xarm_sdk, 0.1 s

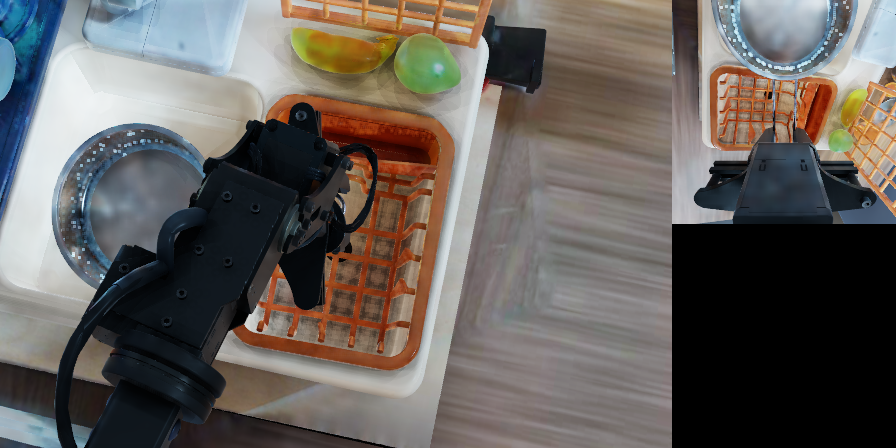R 216 -71 79, 27 -11 -96, 95 19 24, 21. Camera 66 -105 662, 24 4 -97, 18 -98 0
arm.set_servo_cartesian([215.8, -71.4, 79.3, 165.8, 9.2, 99.1])
arm.set_gripper_position(311)

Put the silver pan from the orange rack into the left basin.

arm.set_servo_cartesian([222.6, -44.2, 72.1, 160.7, 17.5, 103.3])
arm.set_gripper_position(0)
